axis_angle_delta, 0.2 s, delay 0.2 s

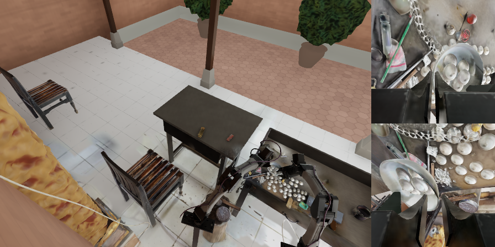R 440 -156 128, 39 21 -90, -76 -47 -44, 21. L 489 -73 131, 64 -42 -65, -12 -88 46, 4. Camera -433 259 1379, 66 21 -72, 30 -95 0

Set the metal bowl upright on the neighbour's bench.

right position: -1.7 -3.2 4.0; rotation: -0.36 -0.69 -0.63 6.1
left position: 0.1 0.7 0.9; rotation: -0.17 -0.58 0.80 0.7; gripper: 0.0
